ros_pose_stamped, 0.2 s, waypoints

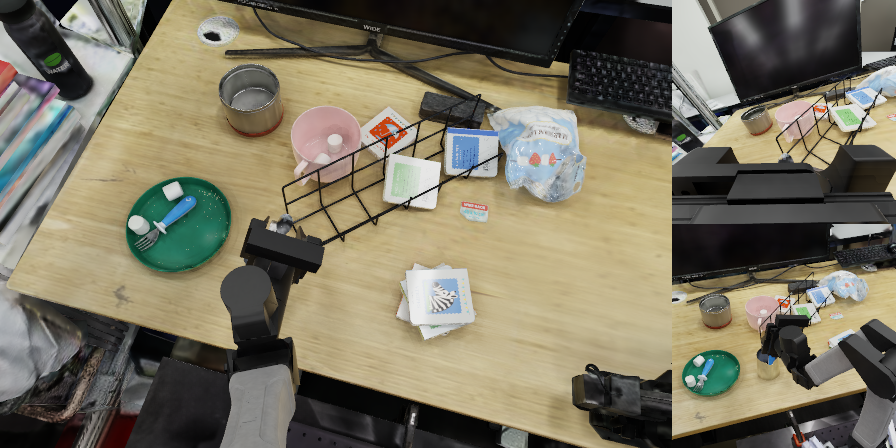R 406 148 105, 98 10 -17, 5 -96 -28, 48. Camera 151 -7 753, 40 11 -91, 26 -97 0
pose: {position: {x: 0.4064, y: 0.1475, z: 0.1046}, orientation: {x: -0.763, y: 0.072, z: -0.630, w: 0.125}}
gripper: {position: 0.0480}

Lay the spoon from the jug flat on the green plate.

pose: {position: {x: 0.4069, y: 0.1456, z: 0.1046}, orientation: {x: -0.763, y: 0.071, z: -0.631, w: 0.123}}
gripper: {position: 0.0423}
